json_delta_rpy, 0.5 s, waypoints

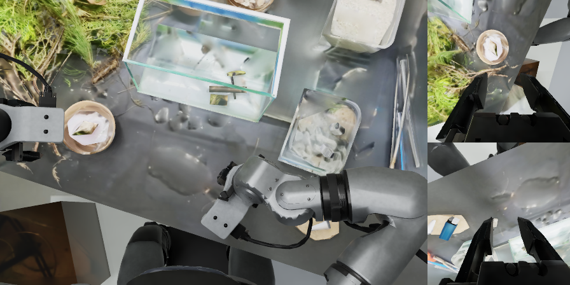R 184 -65 81, 0 11 -99, 57 82 9, 41. L 257 251 158, 4 -23 -97, -100 -2 -4, 55. Camera 146 5 850, 15 -4 -99, 1 -100 5

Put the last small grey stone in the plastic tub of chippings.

{"right": {"position": {"x": 30.9, "y": -49.3, "z": -44.6}, "rotation": {"roll": -5.2, "pitch": 2.6, "yaw": -11.6}, "grip": 0.52}, "left": {"position": {"x": 0.1, "y": -0.1, "z": -0.2}, "rotation": {"roll": 0.1, "pitch": 0.0, "yaw": 0.1}}}
